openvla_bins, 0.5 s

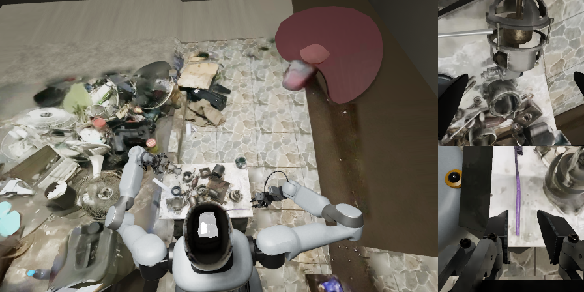R 200 360 1435, -64 43 63, -4 -84 53, 29. L -357 129 1546, 31 27 91, 26 -95 19, 98. Camera 1506, -2 -53 -85

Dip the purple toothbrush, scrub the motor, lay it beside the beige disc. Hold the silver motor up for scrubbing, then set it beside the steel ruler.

130 123 121 128 128 128 77 125 124 119 129 128 128 255
